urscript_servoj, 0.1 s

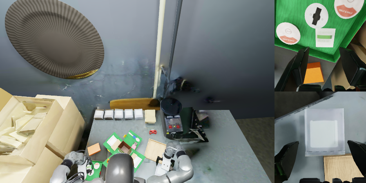R joints -55 -82 68 17 6 -71 76, 133 -243 71, -45 21 -87, 44 90 -1, 81. L joints -80 101 -93 -3 44 -56 -31, 173 291 51, -1 1 -100, -20 98 1, 48. Camera -50 -46 1071, 66 -4 -75, -4 -100 1
servoj([-0.9581, -1.4366, 1.1855, 0.3015, 0.1052, -1.2352, 1.3224]) # right
rq_move(3) # right
servoj([-1.3955, 1.7701, -1.6145, -0.0539, 0.7717, -0.9835, -0.5347]) # left
rq_move(105) # left

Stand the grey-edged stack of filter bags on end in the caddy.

servoj([-0.9636, -1.4405, 1.1773, 0.3201, 0.1059, -1.2521, 1.3170]) # right
rq_move(0) # right
servoj([-1.3848, 1.7671, -1.6246, -0.0570, 0.7704, -0.9875, -0.5385]) # left
rq_move(104) # left
